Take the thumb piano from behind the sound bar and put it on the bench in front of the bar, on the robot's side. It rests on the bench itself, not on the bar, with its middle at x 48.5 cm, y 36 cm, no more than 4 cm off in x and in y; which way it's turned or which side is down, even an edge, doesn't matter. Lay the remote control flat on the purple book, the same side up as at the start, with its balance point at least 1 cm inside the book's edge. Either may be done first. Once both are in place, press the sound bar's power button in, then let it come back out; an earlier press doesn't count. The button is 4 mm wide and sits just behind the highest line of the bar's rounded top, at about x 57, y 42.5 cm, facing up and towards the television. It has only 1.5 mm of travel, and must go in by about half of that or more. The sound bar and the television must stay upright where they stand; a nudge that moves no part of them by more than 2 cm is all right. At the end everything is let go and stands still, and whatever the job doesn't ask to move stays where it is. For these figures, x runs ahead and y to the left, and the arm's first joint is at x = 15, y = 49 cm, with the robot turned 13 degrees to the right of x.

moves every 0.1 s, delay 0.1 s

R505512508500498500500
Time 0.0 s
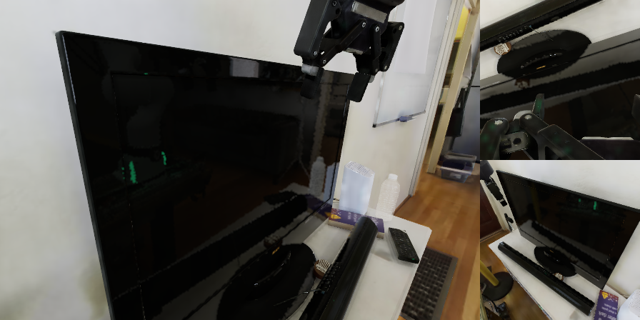C518 R530507332483597516413493451088e635434247

R510524516499497499500
R517540527499494499500
R521550536499492499500
R524557542499491499500
R525559543499491499500
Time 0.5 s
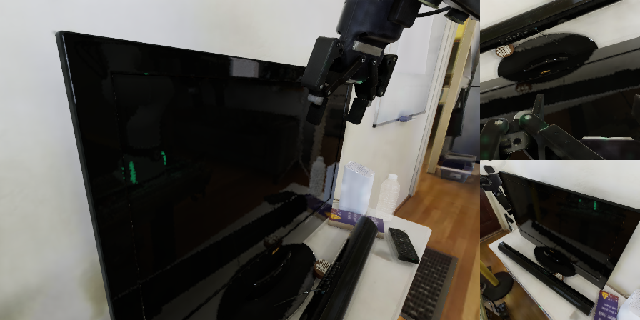C518 R535518338484598513416493447088e634432251

R525559543499490499500
R524558543500490499500
R524557543500490498500
R524557543500490498500
R523558543500490498500
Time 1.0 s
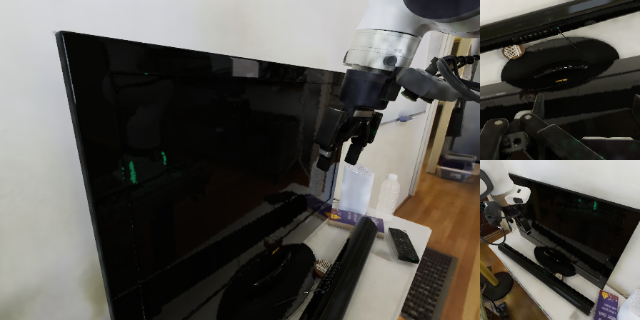C518 R545540352483598509421492439088e626429264

R523559544500490498500
R523560544499490498500
R523560544499490498500
R521559546499490499500
R519558548499491499500
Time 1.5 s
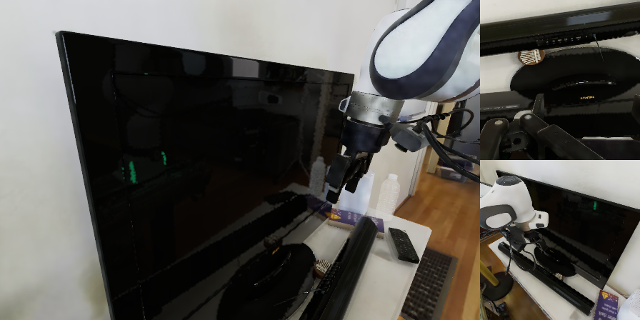C518 R555562365485599505429493430088e615428283

R517560548499491499500
R515563547499491499500
R510566542500492499500
R506568539500494499500
R499563531501496500500
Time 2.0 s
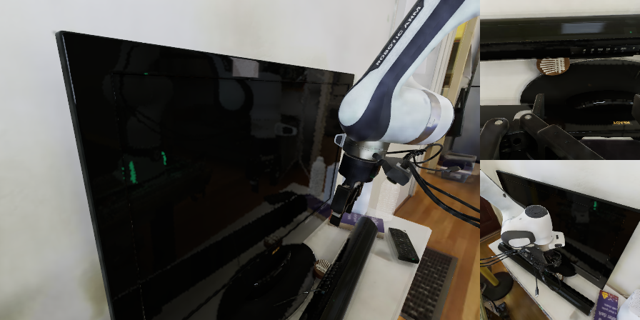C518 R563584378486599501436492424088e602435304

R494557526
R492544520
R491532517
R493518514
R494507512
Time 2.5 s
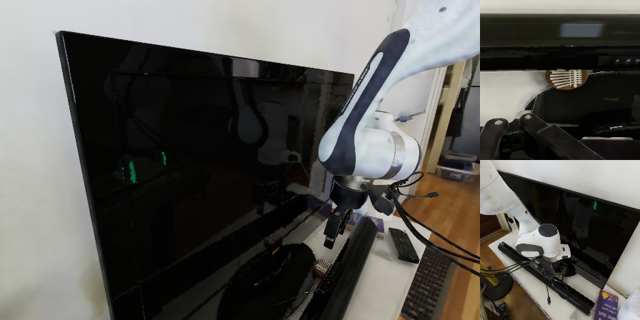C518 R563603383487599500438492422088e593446320

R496500511
R497497510
R497497509
R497497508
R498498507
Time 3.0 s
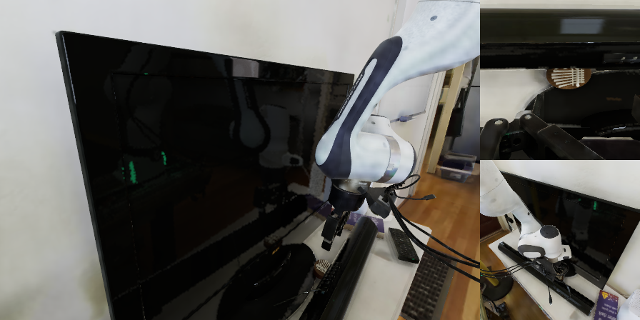C518 R562604384487599500438492422088e592447322

R498498506
R499499505
R499499505
R499499505
R499499505
R499499505
R499499504
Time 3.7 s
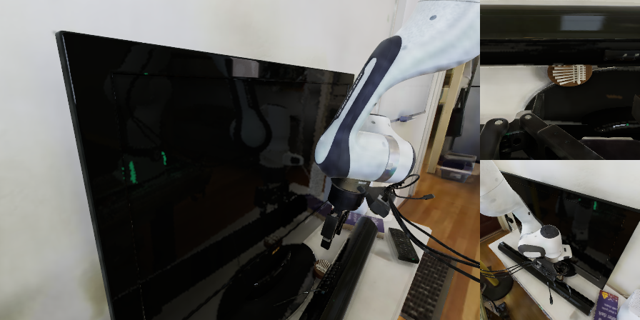C518 R562604385486599501438492422088e593447322

R499500503
hold
hold
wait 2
R497515503
R495530506501500501500
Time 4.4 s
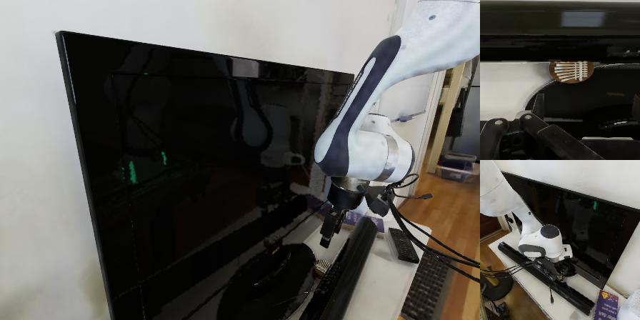C518 R562603386486599502438493422088e593448323

R495531506
R496540507501499501500
R496541507
R496536507501500502500
R497533506
